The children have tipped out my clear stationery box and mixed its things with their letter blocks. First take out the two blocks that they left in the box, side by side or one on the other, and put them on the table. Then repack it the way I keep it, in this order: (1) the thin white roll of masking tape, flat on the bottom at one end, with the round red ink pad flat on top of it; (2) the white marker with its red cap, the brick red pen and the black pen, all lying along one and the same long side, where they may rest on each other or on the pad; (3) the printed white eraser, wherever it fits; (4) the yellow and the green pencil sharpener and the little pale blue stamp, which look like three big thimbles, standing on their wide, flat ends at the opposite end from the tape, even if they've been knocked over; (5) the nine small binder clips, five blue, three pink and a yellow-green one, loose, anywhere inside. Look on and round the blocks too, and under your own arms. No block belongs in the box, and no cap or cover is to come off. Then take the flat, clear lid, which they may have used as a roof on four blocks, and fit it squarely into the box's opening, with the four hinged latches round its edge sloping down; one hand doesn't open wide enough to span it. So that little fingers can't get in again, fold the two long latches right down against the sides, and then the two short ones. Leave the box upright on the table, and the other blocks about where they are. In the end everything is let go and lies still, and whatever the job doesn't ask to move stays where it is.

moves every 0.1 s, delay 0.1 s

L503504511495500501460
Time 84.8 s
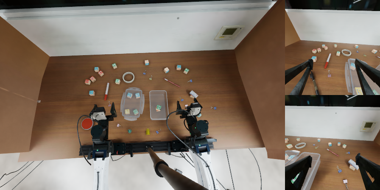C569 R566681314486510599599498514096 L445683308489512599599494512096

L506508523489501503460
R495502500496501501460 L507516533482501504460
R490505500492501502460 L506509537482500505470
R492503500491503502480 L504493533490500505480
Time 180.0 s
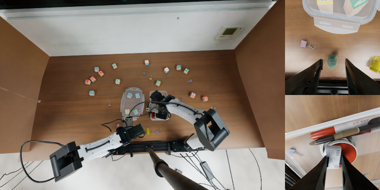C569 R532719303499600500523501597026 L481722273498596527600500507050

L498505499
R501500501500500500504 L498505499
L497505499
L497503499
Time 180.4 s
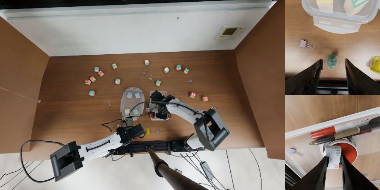C569 R532719303499600500523501597026 L481723273498596527600500507050

hold
R500500500500500500490
hold
R500500500500500500514 L500500500500499500465
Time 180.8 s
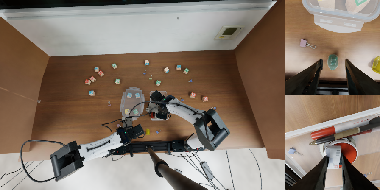C569 R532719303499600500523501597026 L480723273497596527600501507050

R500500500500500500512 L500500500500499500465
R500500500500500500508 L500500500500500500483
L500500500500500500490
L500500500500500500490
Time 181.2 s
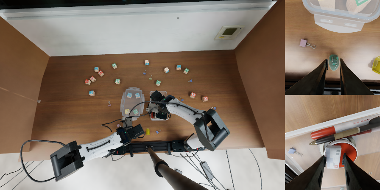C569 R532719303499600500523501597037 L480723273497596527600501508025

L500500500500500500490
R501496500
R501493500501500501500
R501488500503500502500 L502485501500500499490
R500483500504500503500 L504470502501500498490
R500481500504500503500 L510461505502500496490
R500479500505500503500 L518453509504500492490
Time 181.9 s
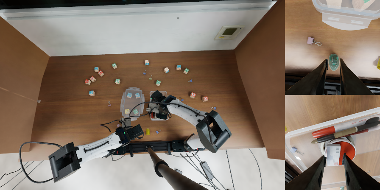C569 R532717303498600501523499597037 L478720272494597525600504508025

R500477501506500504500 L513451507503500494490
R499474502507500505500 L509449505502500495490
R499479501506500504500 L510459505503500495490
R501470503505501503500 L518456516503500495490
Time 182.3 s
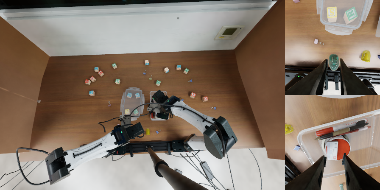C569 R532710303493600507524495597037 L480705273496596526600502508025

R503458506504502503500 L523451525502500496490
R513459508506505505512 L530460534502500496490
R520466511509508507512 L531477536501502497490
R531477503506510505506 L530490535500503499490
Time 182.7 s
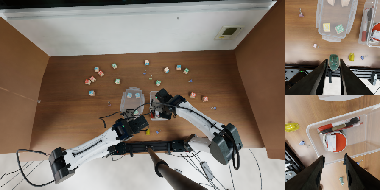C569 R536703303493599509528494596045 L486695280497596527599500511025

R526488497502507503500 L525490527501504498490
R528495495501506503500 L526490528501504497490
R531497496502507505500 L527489532501503497490
R537496496503509506500 L532490538501502497490
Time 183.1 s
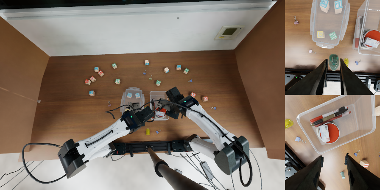C569 R548699303491599514541491591048 L494695291497596527599501510025

R525495497503506505500 L525490529501503498490
R524496496503505505500 L525490529501503497490
R528498495502506506500 L527490532502503497490
R535498496503508506500 L532490539502502497490
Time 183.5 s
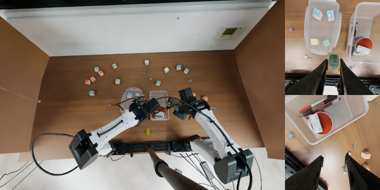C569 R559699303488598519553490584048 L502695300497596527600501509025

R523497496503504505500 L525492530501502498490
R523497496503503505500 L525491531501502498490
R527497496503504507500 L527490533502502497490
R534497496503506507500 L530490538501502497490
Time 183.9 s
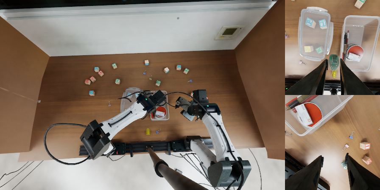C569 R571699303487597523563491577048 L510694309497596527600500509025

R521498496503502506500 L521492529
R520495499504501506500 L521492529
R525494500504503506500 L524492531
R533492502505506506500 L529492537
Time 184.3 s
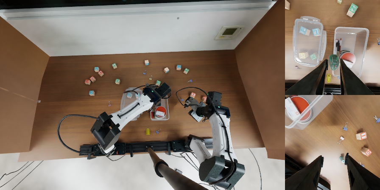C569 R582699302485595526571493570048 L517694319498596527600500509025

R524490505506503505500 L521494529
R526488508507503505500 L520501528
R531490508507504505500 L521506529
R539492507507506506500 L524511533
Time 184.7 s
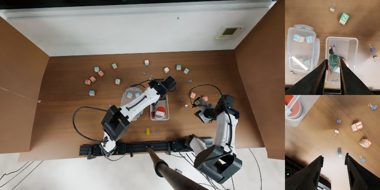C569 R593700301482594528579497562048 L525695328498596528600499508025

R526491507507503504500 L516508524
R516502508507500503500 L508516514500501500490
R510514507506499502500 L502524507
R509526503503501504500 L500534505500501500490
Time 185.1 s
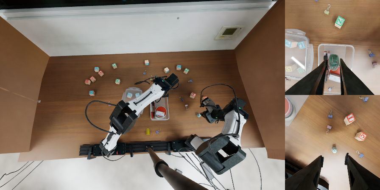C569 R600701302481593532582497557048 L529701333499596528600499508025

R502527497501501505500 L493537499497501504490
R498514498501500504500 L492534501497501503490
R497503500502499503500 L493529505498501502490
R497498502502499502500 L492526506
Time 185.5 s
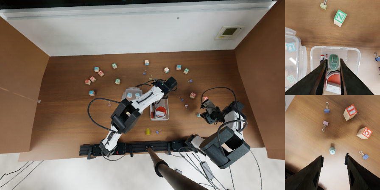C569 R603709301479592532583499556048 L529711333499596528600499508025

R498498502 L492524505
R498498502 L493521504
R498498502 L494517503
R498498502 L495515503
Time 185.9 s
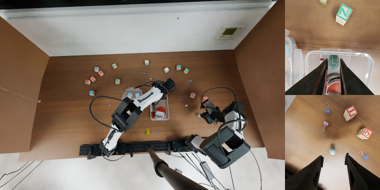C569 R602709301478592533583500556048 L528717334498596528600500509025

R499498501 L495514503
L495515503
L494515503
L494513502
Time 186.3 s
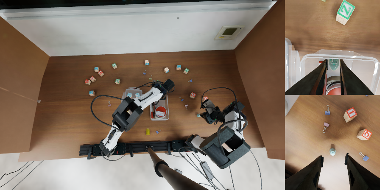C569 R602709302477591534583500556048 L528720335498596528600500508025

L495510502
L496507502
L497506502
L497506502
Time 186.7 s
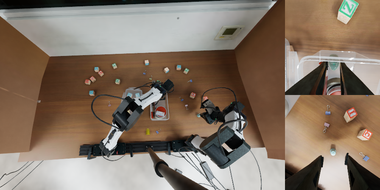C569 R602709302477591534583500556048 L527721335498596528600500508025

L496506502
L497505502
L499503501
hold
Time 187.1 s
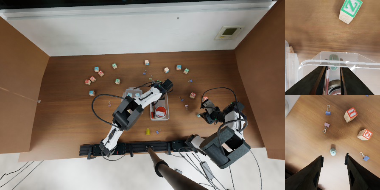C569 R602709302477591534583500556048 L526722335497596527600501508025

hold
hold
L501500500500500500514
L501500500500500500508
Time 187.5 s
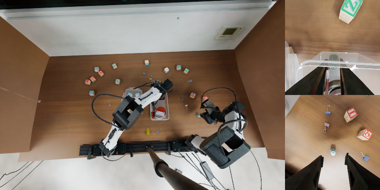C569 R602709302477591534583500556048 L526723335497596526600501507028

L501497500
L500492501501500499500
L501485501
L501478501503500498500
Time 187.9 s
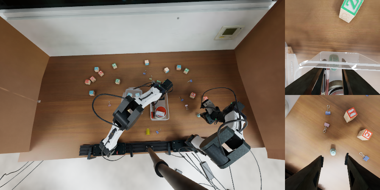C569 R602709302477591534583500556048 L526723335497597526600501507033

L501467502504500496500
L502456503506500494500
L502444503508500493500
L502438503509500492500
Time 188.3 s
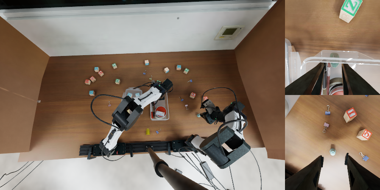C569 R602708302477591534583500556048 L526718335499596527600499507033

L500438495505499492500
L498440488502499493500
L500450490501499493500
L499462484499499492513
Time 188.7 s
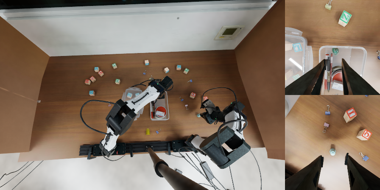C569 R602708302477591534583500556048 L524706331501596526600497507033

L495472474495498492513
L488479463491498493507
L489484466491498495500
L490486465491498494500
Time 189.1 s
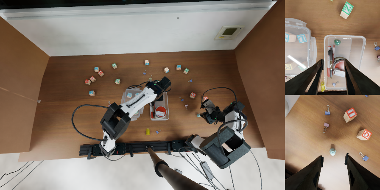C569 R602708302477591534583500556048 L521703324504598519600494507046

L489486462491498494500
L486486456489498494500
L491484465492498494500
L491485464492498494500
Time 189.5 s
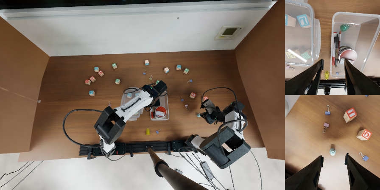C569 R602708302477591534583500556048 L516703313506600507599494509046

L489487460491498494500
L486488455489498494500
L491487463491498494500
R500509500 L491488463491498494500
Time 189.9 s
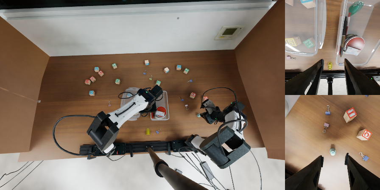C569 R602708302477591534583500556048 L511702301508600496599492511046

R500518500 L490489459489498495500
R499526499 L488490456488498495500
R492527493497500503500 L492489464491498495500
R490525492497500504500 L493490468492498495500
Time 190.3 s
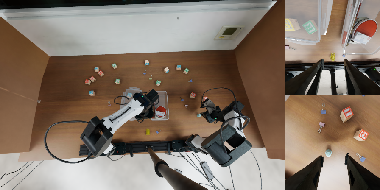C569 R604713304479591536583497556048 L506702289512598484599490513046

R492522493498500503500 L494490471493499495500
R492522493498500503500 L493491473493499496500
R491520492497500503500 L495491476495499496500
R491517492497500503500 L496492479496499497500
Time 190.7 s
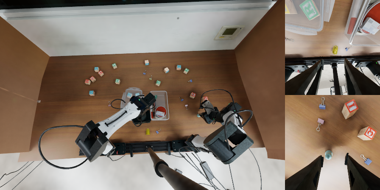C569 R604717304479591536583497556048 L504701282514596477598489514046

R491515493498500502500 L497492482496499497500
R491515493498500502500 L497492484497498498500
R491515492497500503500 L497492485497498498500
R491515492497499503500 L496492485497499498500
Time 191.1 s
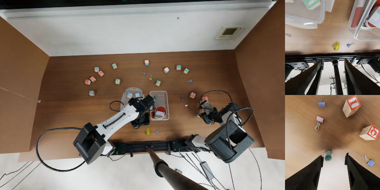C569 R604719304479591536583497556048 L503701278515595473598488515046

R491514493498499503500 L496492486497499498500
R491513493498500502500 L497493488498499498500
R491511493498500502500 L499493491
R491509492498500503500 L500493493
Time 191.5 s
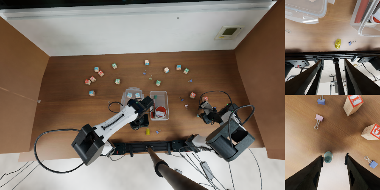C569 R604720304479591536583497556048 L502701276516594471598488515046

R491509493498500503500 L500493494
R491509493498500503500 L500493494
R491508493498500503500 L499493494
R493506494 L500494495
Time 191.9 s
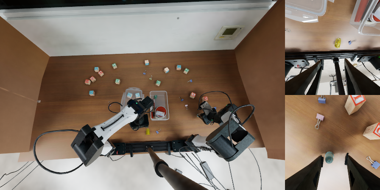C569 R603722302478591535583498556048 L502700276517594471598487515046

R496503497 L500497497
R498502499
hold
hold
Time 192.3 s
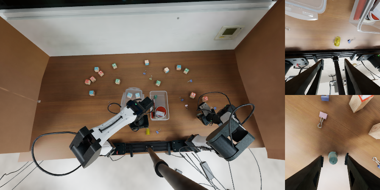C569 R602723302477591534583500556048 L502699275517594471598487516046

hold
hold
R499500500500500500464
R499500500500500500464
R500500500500500500482
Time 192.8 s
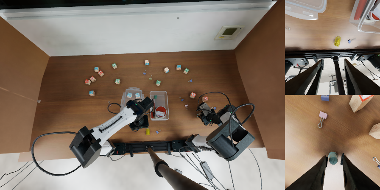C569 R602723302477591534583500556025 L502699275517594471598487516046

R500499501500499500493
R500499501500499500493
R500499501500500500493
R503481503501500499490
R505462505502500498490
R509440508503500496490
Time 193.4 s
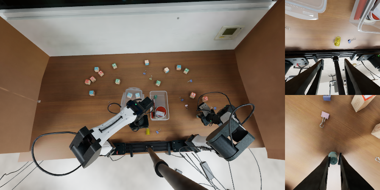C569 R600721300474591532583504556020 L502699275517594471598487516046

R514426513506500493490
R508423513506500493490
R502425512505501494490
R488447515503506495490
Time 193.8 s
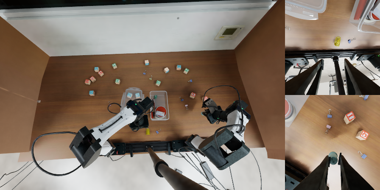C569 R601700301475591532583503556020 L502699275517594471598487516046

R476468519501510496490
R467483517498515499490
R480489510497515500490
R479495509497518500490
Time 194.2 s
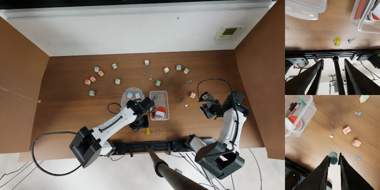C569 R592690307478591535584500554020 L502699275517594471598487516046

R475498512497518499490
R466499515497519499490
R479500509497519499490
R481498509498521499490
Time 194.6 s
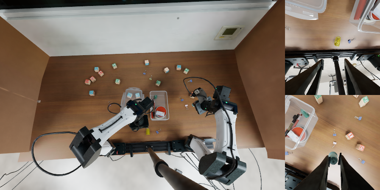C569 R580689312482592536590501544020 L502699275517594471598487516046

R479495513499521499490
R472492519501521499490
R481492516501520499490
R481492518501521498490
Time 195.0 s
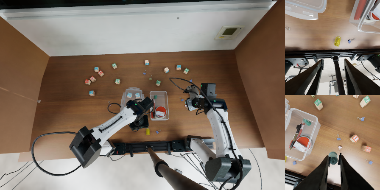C569 R570689315485592536594502534020 L502699275517594471598487516046

R478490522503521498490
R471487527504521498490
R481487522504519498490
R481487523505520499490
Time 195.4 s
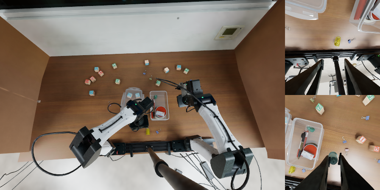C569 R560690319490593535597502522020 L502699275517594471598487516046

R477487525506521499490
R468487528507521499490
R478487523506518499490
R479487524507519499490
